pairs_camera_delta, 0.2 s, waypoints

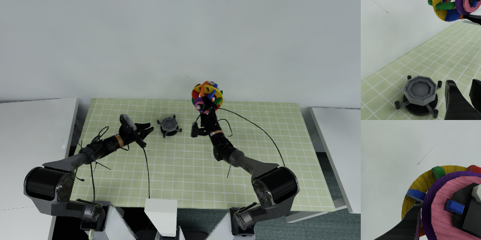R 101 -59 875, -27 -80 53, 3 -56 -83, 90. L -134 32 880, 76 -35 54, 61 67 -42, 19. Camera 944, 2 -55 -83

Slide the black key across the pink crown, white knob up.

R: position x=+0 y=-1 z=+1 rotation rx=-2.3 ry=-1.9 rz=+1.1 grip=-41 | L: position x=+0 y=+0 z=+0 grip=-1
